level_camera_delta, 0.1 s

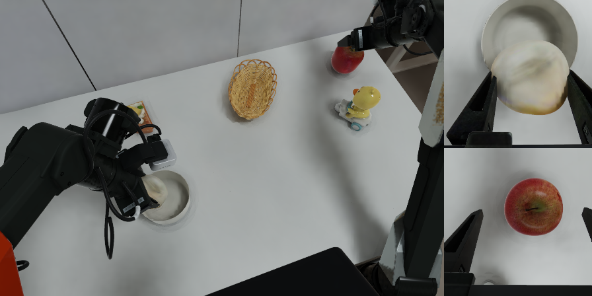R 336 551 576, -14 78 61, 97 0 23, 91. L -139 558 193, 27 95 14, 46 0 -89, 55. Camera 663, 0 89 45, 100 0 0

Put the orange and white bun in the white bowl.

R503522508500500500501 L519520507500503500460
